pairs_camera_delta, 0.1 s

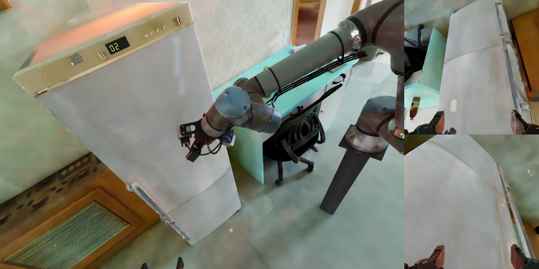R -38 51 694, -39 44 81, -30 77 -57, 88. L -97 319 453, 6 -25 97, -97 22 12, 87. Camera 808, -25 -69 -68

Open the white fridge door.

R: position x=-92 y=+67 z=+12 rotation rx=-0.8 ry=-9.2 rz=+2.3 | L: position x=+0 y=+0 z=+0
